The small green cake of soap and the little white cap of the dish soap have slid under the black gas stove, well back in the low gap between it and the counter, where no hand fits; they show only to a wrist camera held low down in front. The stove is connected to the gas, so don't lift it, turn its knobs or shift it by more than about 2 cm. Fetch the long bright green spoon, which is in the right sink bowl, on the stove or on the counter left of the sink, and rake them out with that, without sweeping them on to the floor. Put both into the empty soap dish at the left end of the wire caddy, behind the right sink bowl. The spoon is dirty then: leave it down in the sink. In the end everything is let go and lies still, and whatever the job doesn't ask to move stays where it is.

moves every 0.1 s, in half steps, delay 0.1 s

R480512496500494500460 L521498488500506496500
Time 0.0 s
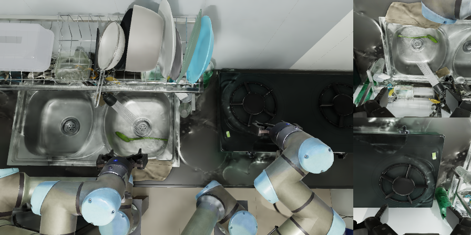C577 R586726296498589545400498500088 L465721271502588548400503499088

R459526492500488500460 L544496478499510494500
R420550485498476500460 L550478457493524489500
R398562481498468498460 L537462448487532487500
R377574477498462498472 L467452465483528490500
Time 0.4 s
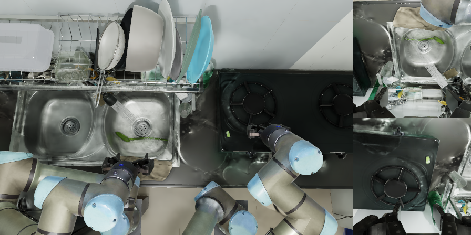C577 R577732295494590544400498491049 L471719266510588546401507508088

R375576475498460498481 L403454493486516497500
R371578478498462498500 L353464518488508501500
R371578478498462498500 L355470519488508499500
R370576482498464498500 L356484523486506499500
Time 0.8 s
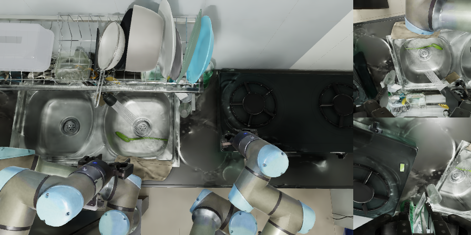C577 R554745291485590540406499467025 L455711264517592536402511518088

R368574486498462498500 L353490522488504501500
R365572492498464498500 L353502520488504501500
R365572494498466498500 L353508520488506499500
R363568501498468498500 L371516516488504499500
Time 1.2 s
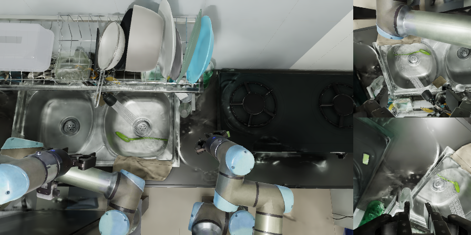C577 R530759288477591535416499446025 L428709268517594528403512520088

R364566505498468498500 L389516514490504499500
R362564509498468498500 L425516509494502501500
R362564511498470498500 L442512507496502500500
R361562513498470498500 L472508505
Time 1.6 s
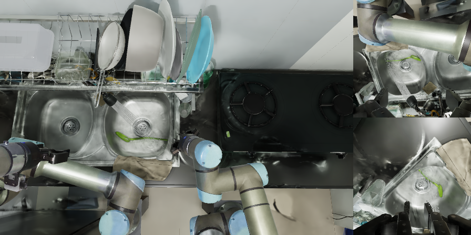C577 R505771289472592528428500430025 L410712270518596522403513522088

R361560515498470500500 L486502503
R361560515498470498500 L500502500
R363562515500470498500
R373576516500464498500
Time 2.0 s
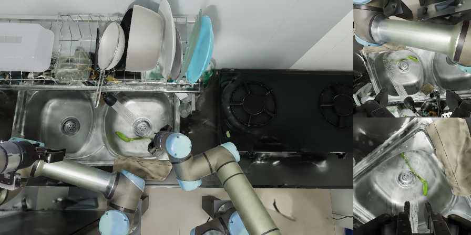C577 R480782292468592521443499418025 L407713271518596522403513522088

R381590519500460498500
R404610523498452498500
R418622526500448496500
R446636527500444496500
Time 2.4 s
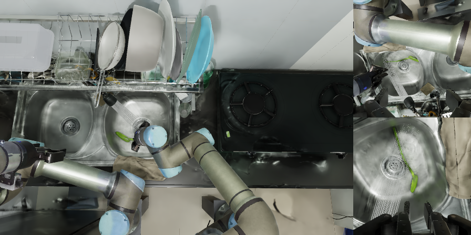C577 R460799295465593512466499406025 L408713271518596522403513522088

R458640528500444496500
R474626524500450496500
R480610524500458498500
R486578517500470498500
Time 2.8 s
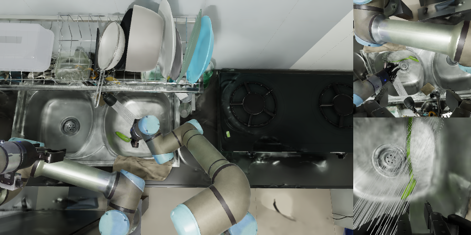C577 R453823300465594500499500400025 L408713271518596521403513522088

R491556513500478500500
R495526507500490500500
R498512502
hold
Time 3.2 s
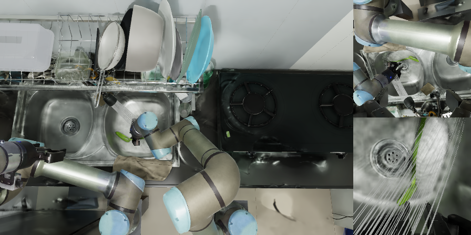C577 R452832301466594496511500401025 L407713271518596521403513522088

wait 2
R502524502501500490500
R504550502502500482500
R508588501505498467500
R510606501504498461500
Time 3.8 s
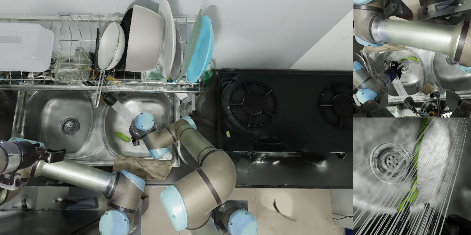C577 R452838302473596497511500401025 L408713271518596521403513522088

R510616501504498459500
R510612501504498461500
R506592499504498476500
R504574500501498486500
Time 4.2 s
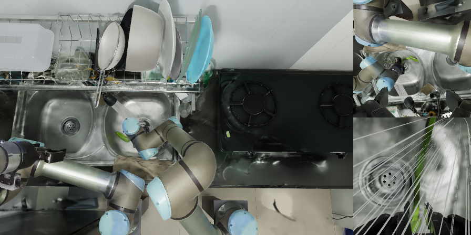C577 R454857303496600500513500401025 L408713271518596521403513522088

R502554498
R500544498
R498524498
R498510500
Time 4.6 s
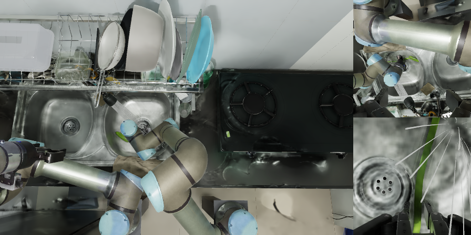C577 R454867302500600499513499401025 L408713271518596521403513522088

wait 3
R500502496
R500504496
R501504494
R502504496
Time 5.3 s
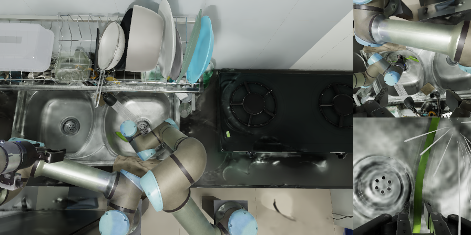C577 R454868302500600499513499401025 L408713271518596521403513522088

R502504498
R500504500
hold
R500504500
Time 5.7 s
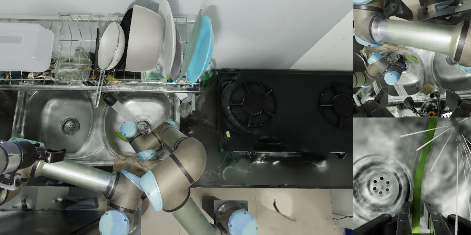C577 R454869302500600499513499401025 L408713271518596521403513522088

R500504500
R500500500
hold
hold
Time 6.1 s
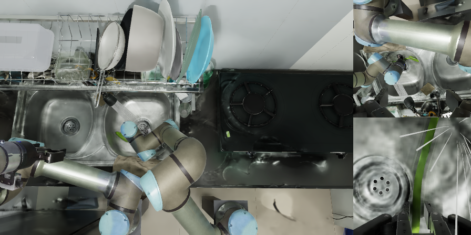C577 R454869302500600499513499401025 L408713271518596521403513522088

hold
R498502502
R498504502
R498504502
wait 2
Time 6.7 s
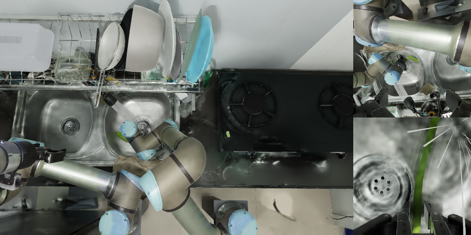C577 R454869302500600500513500401025 L408713271518596521403513522088

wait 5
R502502498500500500475
R502500498500500500475
R502500498500500500476
R502500500500500500489
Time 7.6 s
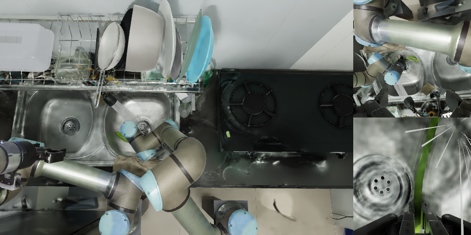C577 R454869302500600500513500401012 L408713271518596521403513522088

R502500500500500500489
R502500500500500500489
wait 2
R500476496
R499450494
R499400492
R497372490
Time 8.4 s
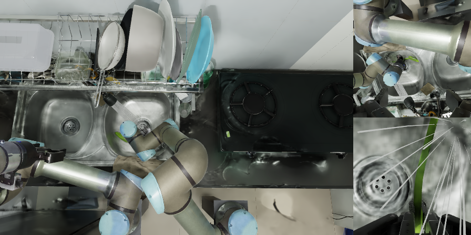C577 R454864301500600500513500401011 L408713271518596521403513522088

R495346488
R495346486
R497342484500504500490
R499342484502508500490
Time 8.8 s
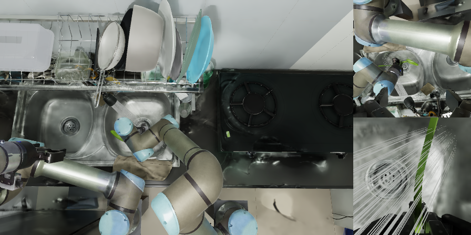C577 R453838299500600499513499401011 L408713271518596521403513522088

R504344476502518500490
R511344471502526500490
R520348460500542502490
R524350456500550502490
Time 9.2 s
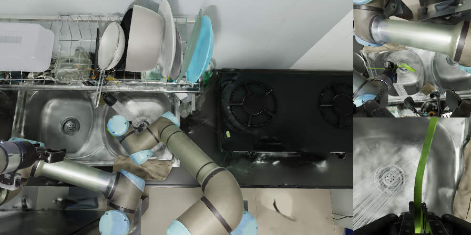C577 R455810294500600500500500400011 L408713271518596521403513522088

R542358450500558502490
R556364449500560500490
R591388459500558500490
R616410469500552500490
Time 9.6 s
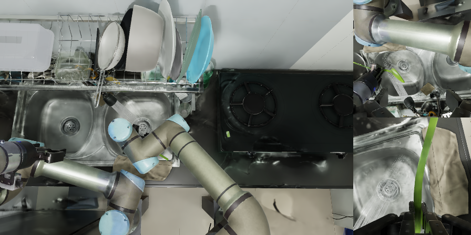C577 R463785286500600500466500406011 L408713271518596521403513522088

R641448483500540500490
R650470490500532500490
R654490498500526500490
R657492500502524500490
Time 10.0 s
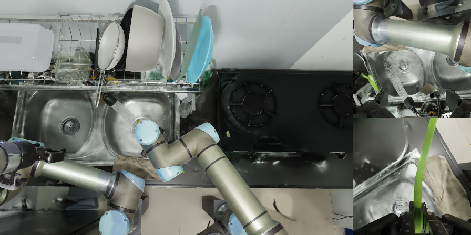C577 R487775282500600500443500418011 L408713271518596521403513522088

R657494500502524500490
R657494502500522500490
R657494502500524500490
R655494500500522500490
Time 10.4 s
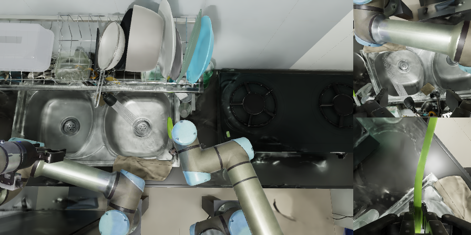C577 R516774283500600500432500427011 L408713271518596521403513522088

R654494498500524500490
R655494500500522500490
R656496498500524500490
R654496496500524500490
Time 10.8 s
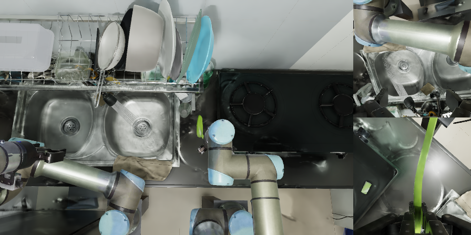C577 R544773283500600500422500438011 L408713271518596521403513522088

R654496488500526500490
R653498482500528500490
R652500472500530500490
R649500464500532500490
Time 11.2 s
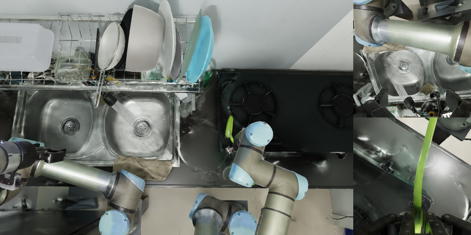C577 R572773281500600500412500452011 L408713271518596521403513522088

R646502452500534500490
R644502447500538502490
R641506437500540502490
R638506431500540500490
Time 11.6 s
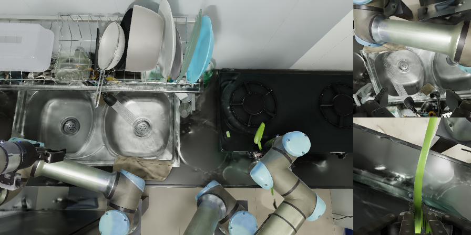C577 R599773272500600500404500472011 L408713271518596521403513522088

R636508427500542500490
R638508429500542500490
R638518433500548500490
R639526437500550498490
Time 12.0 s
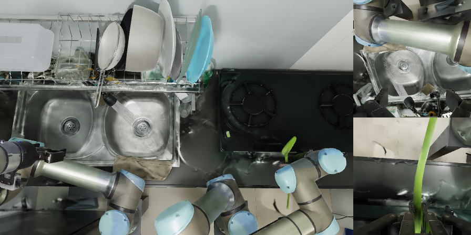C577 R624775260500600500400500499012 L408713271518596521403513522088

R638542445500558500490
R638552451500560500490
R635566461502566500490
R631574466500566498490
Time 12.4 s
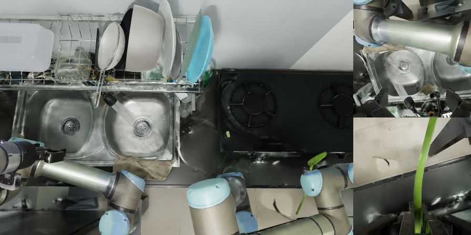C577 R649782250500600500406500534012 L408713271518596521403513522088

R612590476500560500490
R591602486500548500490
R550612499500528500490
R521616508500512500490
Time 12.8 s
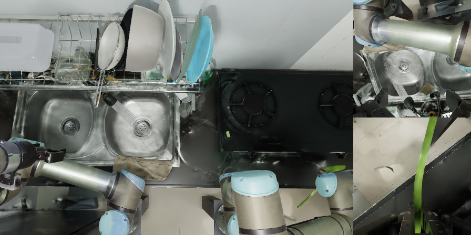C577 R668799246500600500423500564011 L408713271518596521403513522088

R501602510
R499586506
R498562502
R498550500
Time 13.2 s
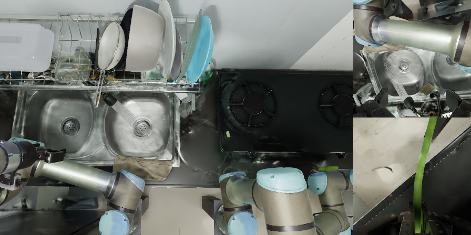C577 R670817247500600500425500566011 L408713271518596521403513522088

R500526500
R500512500
hold
hold
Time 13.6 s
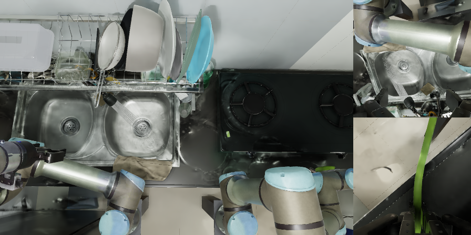C577 R670821247500600500425500566011 L408713271518596521403513522088

hold
R500504500
hold
R500504500
R500504500
R500506500
R498506500
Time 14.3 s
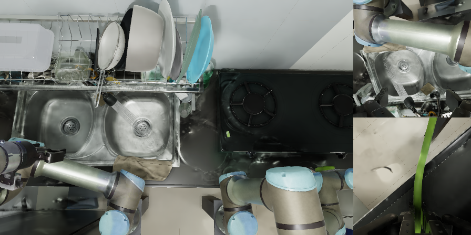C577 R670822247500600500425500566011 L408713271518596521403513522088

R498506500
R500506500
R500506500
R500504500
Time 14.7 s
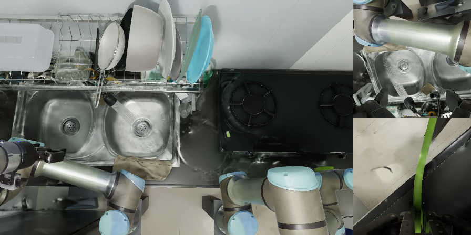C577 R670823247500600500425500566011 L408713271518596521403513522088

R500504500
R500506500
R500506500
R498506500
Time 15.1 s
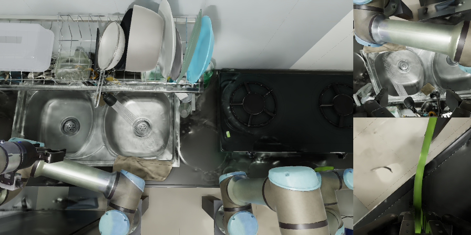C577 R670824247500600500425500566011 L408713271518596521403513522088

R500506500
R498506500
R500500500
R500500500
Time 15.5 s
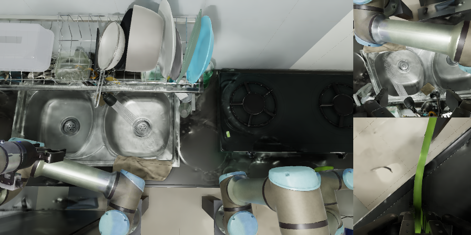C577 R670824247501600500425501566011 L408713271518596521403513522088

R498496500
hold
R500496500500500500521
R500494500500500500521
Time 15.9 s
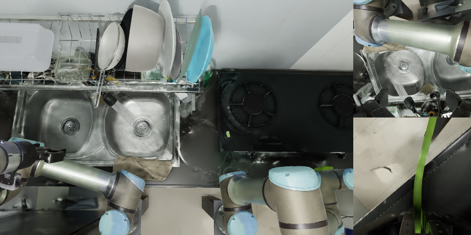C577 R669824247500600500425500566011 L408713271518596521403513522088

R500492500500500500521
R502492500500500500510
R502472500
R502452500
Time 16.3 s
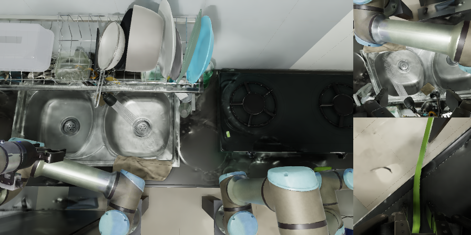C577 R669823247500600500425500566032 L408713271518596521403513522088

R471436473516510504500
R443438443533520509500
R409464410552532515500
R398490399558536519500
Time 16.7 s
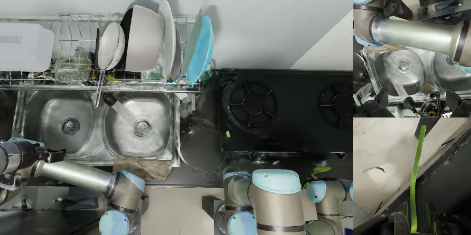C577 R663813241496599513431488571032 L408713271518596521403513522088

R401508403556536519500
R416504415548532516500
R440502439533522511500
R456502456525516508500
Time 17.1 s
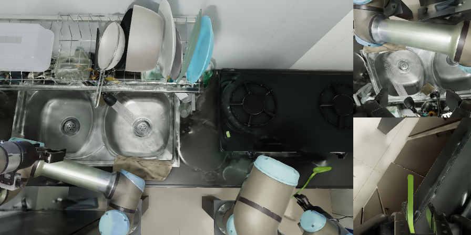C577 R646814224492589545450457575032 L408713271518596521403513522088

R478500480512508503500
R491500493506504501500
hold
hold
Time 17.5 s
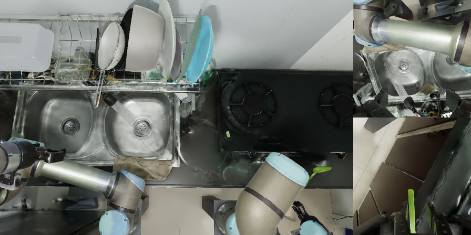C577 R642814220492585553455450574032 L408713271518596521403513522088

hold
hold
R498514500500496500500
R494530501500494500500
R491546507500492500500
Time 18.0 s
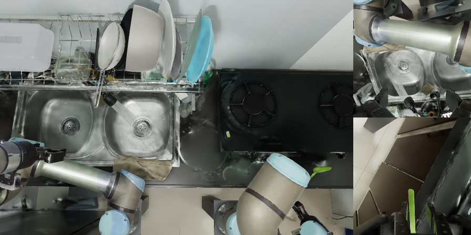C577 R642815220492584553454450573032 L408713271518596521403513522088

R489548513500494500500
R492542517
R494532517
R497516510
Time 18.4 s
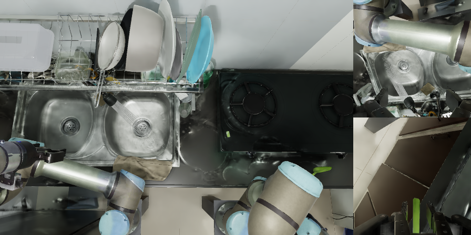C577 R640823222490585552451450572032 L407713271518596521403513522088

R498508504
hold
hold
hold
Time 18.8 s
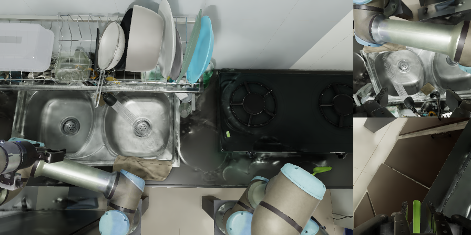C577 R640824223490584553451450572032 L407713271518596521403513522088

hold
R498500500500500500468
R498500500500500500468
R500500500500500500470
R500500500500500500487
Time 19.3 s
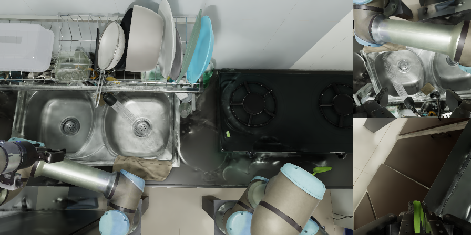C577 R640824223490584553451450572012 L407713271518596521403513522088

R500500500500500500490
R500500500498500500490
R500500500498500500490
hold
hold
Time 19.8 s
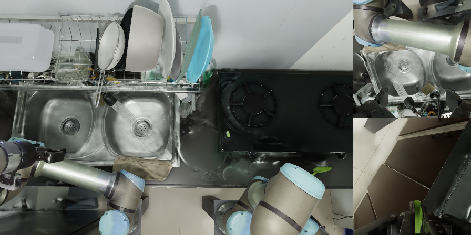C577 R640824223490585552452450572010 L407713271518596521403513522088

hold
R502476498502500498490
R501452494
R519444490512490475490
R533456489520480454490
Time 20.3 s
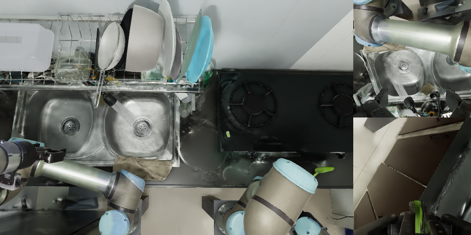C577 R640819223491584553450450571010 L407713271518596521403513522088

R545466488526474435490
R545468488526474435490
R545468488526474435490
R543468488528474435490
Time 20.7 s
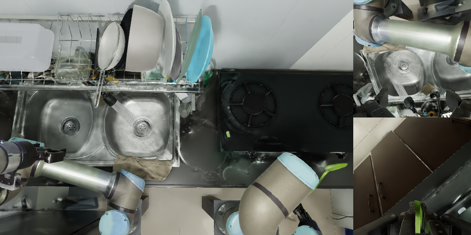C577 R648813221512574566424464554010 L407713271518596521403513522088

R540470502530472437490
R538474517532470439490
R524482566535466449490
R512490603538464458490
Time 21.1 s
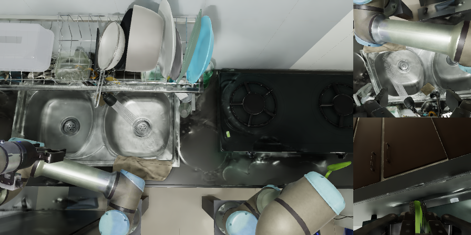C577 R655808223524553582407489534010 L407713271518596521403513522088

R495502641536464477490
R489508644531466487490
R484510632526472496490
R486510612522476496490
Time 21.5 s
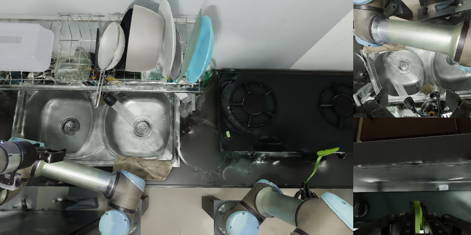C577 R654808246511530595401499512010 L407713271518596521403513522088

R489506579516484499490
R493506559510488499490
R497502528504494500490
R499502512
